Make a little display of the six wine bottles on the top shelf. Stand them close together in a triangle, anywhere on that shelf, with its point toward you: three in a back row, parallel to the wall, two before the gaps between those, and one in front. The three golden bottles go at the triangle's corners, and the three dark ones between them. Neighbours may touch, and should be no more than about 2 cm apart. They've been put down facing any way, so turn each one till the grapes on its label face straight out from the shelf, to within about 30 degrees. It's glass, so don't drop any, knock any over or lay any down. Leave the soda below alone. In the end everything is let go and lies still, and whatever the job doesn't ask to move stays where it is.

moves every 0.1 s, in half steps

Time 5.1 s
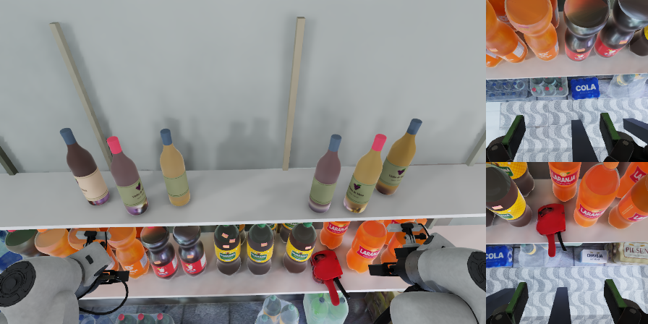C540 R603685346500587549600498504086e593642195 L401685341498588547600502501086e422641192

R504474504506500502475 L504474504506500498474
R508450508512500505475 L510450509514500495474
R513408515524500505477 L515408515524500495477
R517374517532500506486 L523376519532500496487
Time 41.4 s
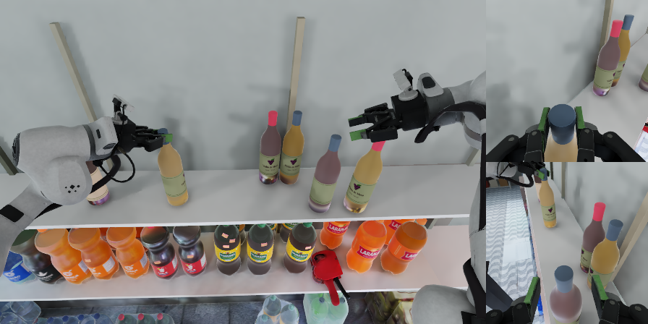C540 R571600400412543521523500597060e598620283 L442610413569535563568498427030e362639271

R502494496 L503450490508528496490
R502496496 L500460492508516496490
L501468490508508498490
L498468492508504498490
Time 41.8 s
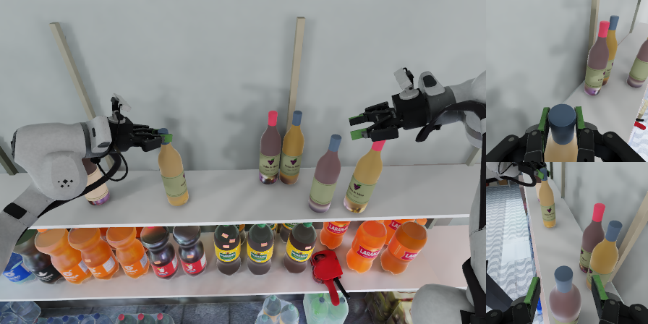C540 R571599400412543521523499597060e598620283 L442610412575533558562497422030e359643276

L498474492508504498490
L498480492508504498490
L498480492508504498490
L498486492508502500490
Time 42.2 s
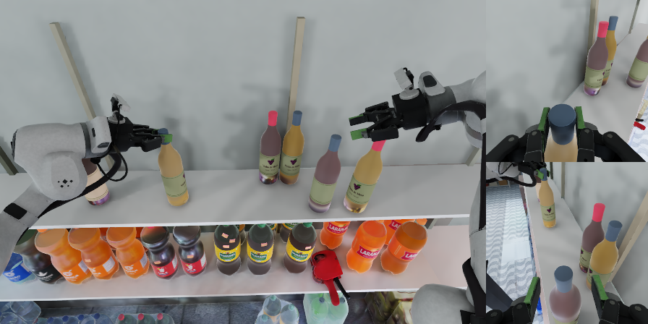C540 R571599400412543522523499597060e598620283 L442610412575533558562497421030e359644276

L498492492508502500490
L498494492506502500490
L498498492506502500490
L498504492506502502490
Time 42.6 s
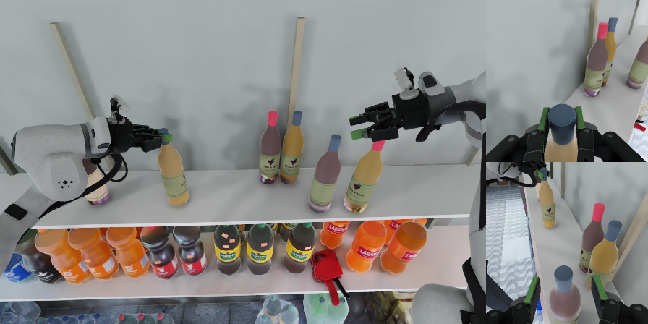C540 R571599400412543522523499597060e598620283 L442610412575532558562497421030e358644276

L498504492506502502490
L498504492506502502490
R498498498 L498504492506502504490
R498498498 L499504490504502504490
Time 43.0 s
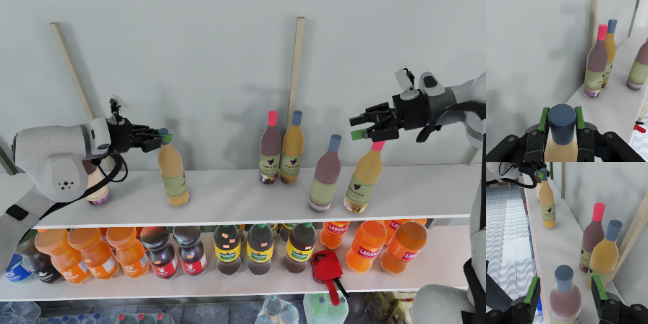C540 R572599400412543521524500597060e598620283 L442610412576530558561497421030e358645276

L499504490504502504490
L498504492504502504490
L498504492504502504490
L496504494
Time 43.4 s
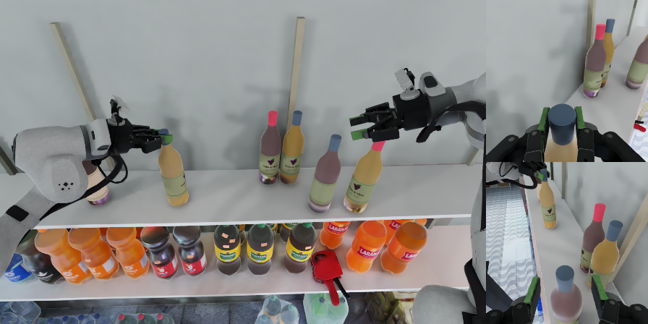C540 R571599400412542521523500597060e598620283 L443610412576530557561498420030e358645276

L494504496
L496504498
L496504498
L494504500
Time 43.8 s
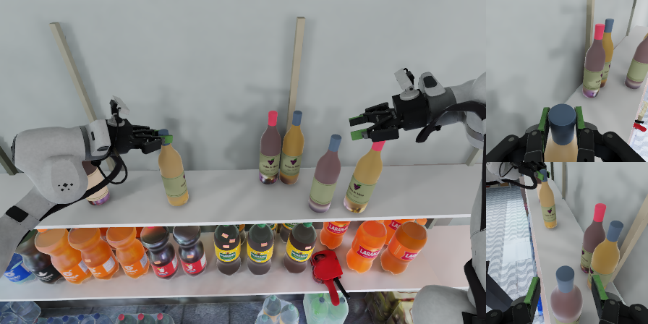C540 R571599400412542521523500597060e598620283 L443610411576530557560499420030e357645275

L494504500
L494504502
L494504502
L494504502
L494504502
R490514503498502496500 L494502502500498502531
R480530505496502492500 L494502502500498502531
R468546506497502486500 L494500502500498502531
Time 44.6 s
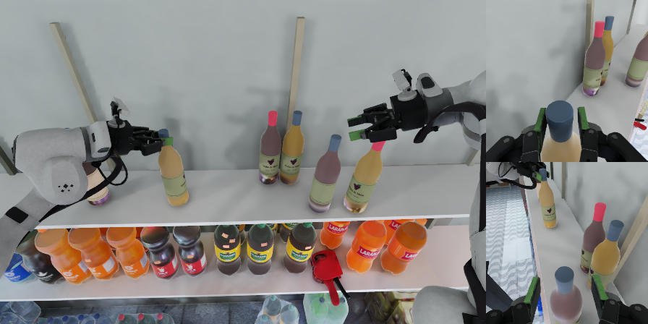C540 R570601400412543521523500597060e597619282 L443612411576531557560499420041e357645275

R464554506495502484500 L496490504500498502523
R470544502497500486500 L498480504502498500514
R478540501499500486500 L500476504502500498506
R486536501499502488500 L500474504
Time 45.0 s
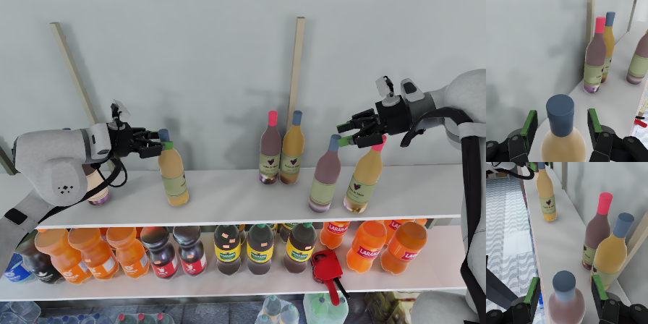C540 R565606402415548520523501597060e596619281 L442613411576532557560499420060e357645274

R488534499499502488500 L500474504
R488532499499502488500 L502474504
R492524498501500490500 L502480504
R494522498501500490500 L506488508500492500500
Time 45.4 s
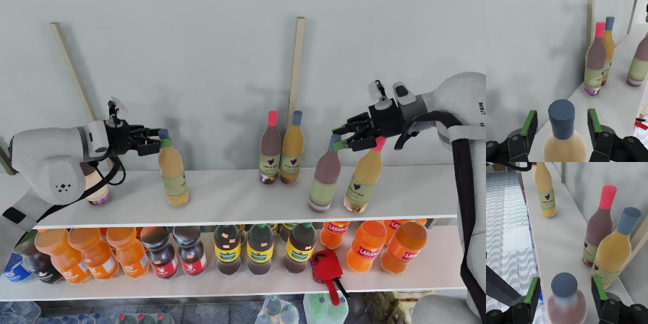C540 R562610402416551519523501597060e595619280 L442610411576530558561500421060e357645274

R496522500501502490500 L505496510498484500500
R498520500501502490500 L505500510498480500500
R498516500500502492500 L499504510498466500500
R500512498500500494500 L496510508498454502500
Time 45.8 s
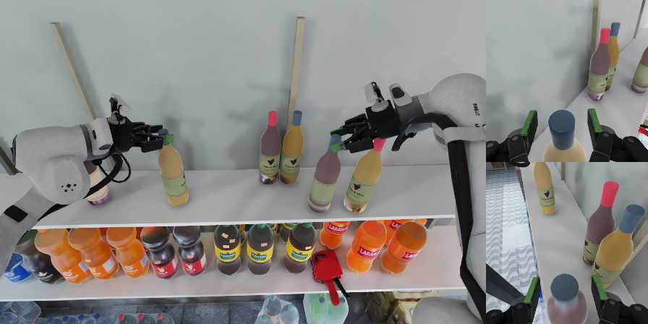C540 R561611402417553519523501597060e595618280 L443607412572529563566500425060e360641272

R502510498 L490518505496444502500
R504510498502502494500 L488524503496438504500
R504508498502502494500 L488528505496434506500
R502506498 L485532509496434506500
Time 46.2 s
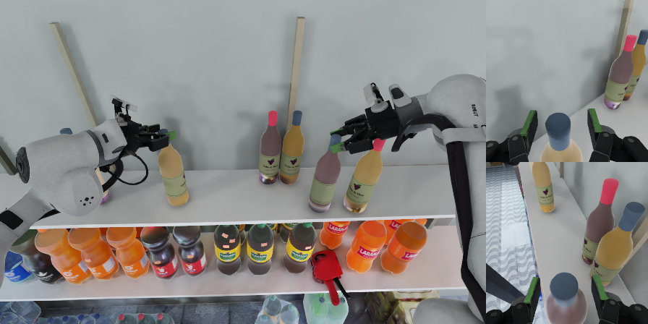C540 R562612402418554520524501597060e595618279 L443606411557529577581499441060e368631262

R502504498 L485534513496434504500
L483536517496436502500
R502502502 L481534517498436502500
L479530517500438500500
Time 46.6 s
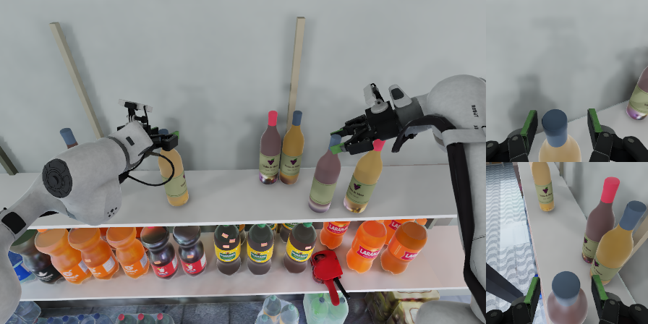C540 R562612402419554520524500597060e595618278 L443607412527532591596501471060e391619250

L477524515500440498500
L477520511502442496500
L476512507502442496500
L474502503504442496500
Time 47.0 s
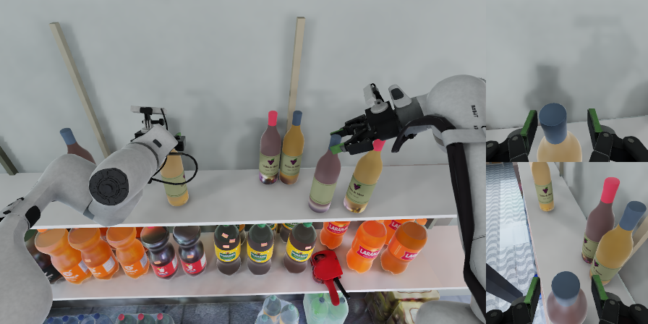C540 R562612402419554520524500597060e595618278 L442611413500533594600501499060e407616247

L476494501504442496500
L478490503506442498500
L480490503506450498500
L484490507506456498500
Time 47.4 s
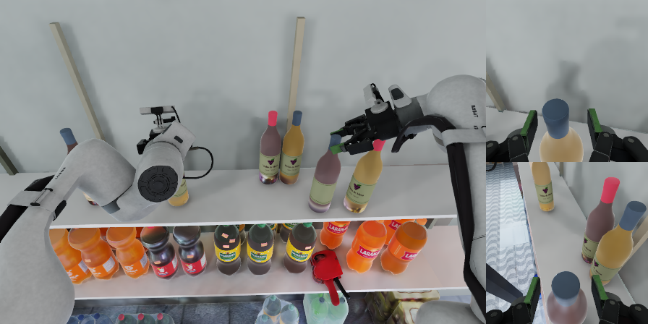C540 R562612402419554520524500597060e595618278 L441611412475533591597501526060e414615247

L483492509506470498500
L483492509506482498500
L483492509506490500500
L484492505506494500500
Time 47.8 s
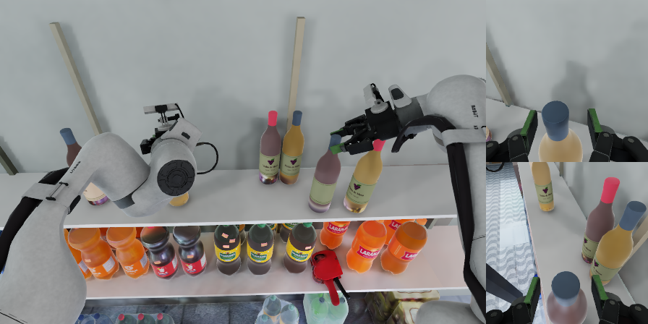C540 R562612402419554520524500597060e595618278 L440611413468534589594501534060e416615249

L486494503506494500500
L490494501506496500500
L494496500506496500500
hold
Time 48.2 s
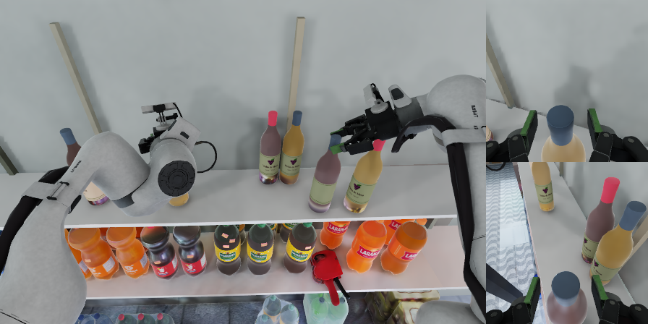C540 R562612402419554520524500597060e595618278 L439610413466531589593500536060e417615249

hold
hold
L498504500
L498504498
L500504498
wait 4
